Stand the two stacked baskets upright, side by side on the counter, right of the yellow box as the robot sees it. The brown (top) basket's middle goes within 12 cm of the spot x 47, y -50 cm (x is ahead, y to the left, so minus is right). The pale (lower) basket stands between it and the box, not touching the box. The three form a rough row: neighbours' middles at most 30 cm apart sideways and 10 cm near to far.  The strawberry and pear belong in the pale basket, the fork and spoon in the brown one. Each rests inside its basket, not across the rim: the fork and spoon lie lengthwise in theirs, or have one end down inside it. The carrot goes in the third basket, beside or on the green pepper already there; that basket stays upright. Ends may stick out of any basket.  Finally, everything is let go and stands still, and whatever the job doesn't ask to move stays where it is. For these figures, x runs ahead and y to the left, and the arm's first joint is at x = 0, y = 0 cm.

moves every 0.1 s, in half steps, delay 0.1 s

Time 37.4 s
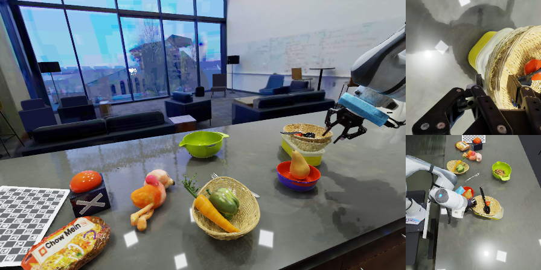C521 R615575426468589533437454563039e645460305

R496500501502498501461
R496500501502498501464
R496500499501498502474
R496500499501498502483
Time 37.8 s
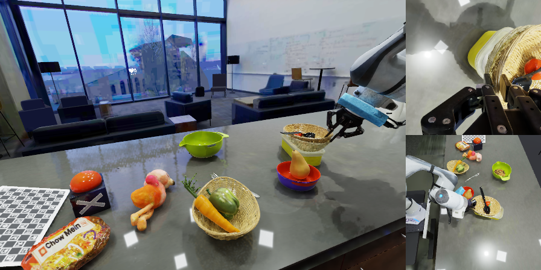C521 R615575426468589533438454563009e645460306

R496500499500498500491
R496500499500498500491
R496500499500498500491
R496500499
R496500499
hold
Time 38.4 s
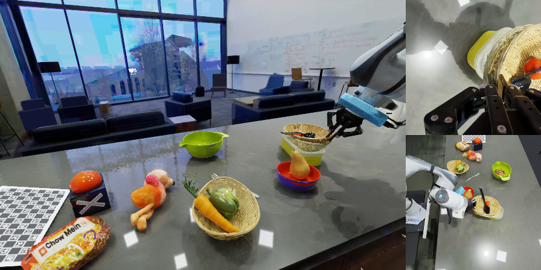C521 R615575426468589533438454563009e645460306

hold
hold
hold
hold
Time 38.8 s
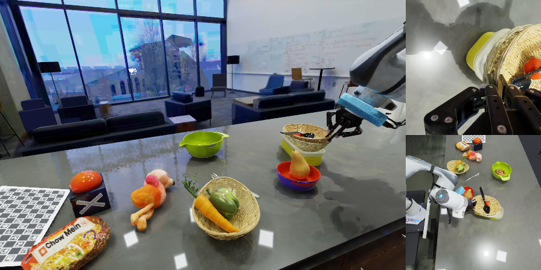C521 R615575426467589533438454563009e646460306

hold
R502482499
R502464499
R501428498
